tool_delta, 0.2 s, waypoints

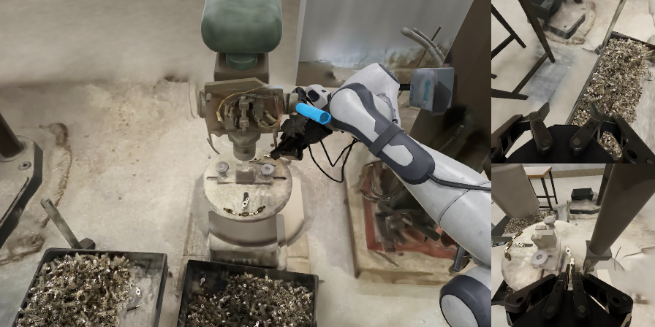R 83 744 670, -66 75 0, 2 1 100, 7. L -628 886 85, -17 89 42, 91 -2 42, 88. Camera 1259, 0 76 65, 100 0 0

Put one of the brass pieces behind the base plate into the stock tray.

R501493483500501498493
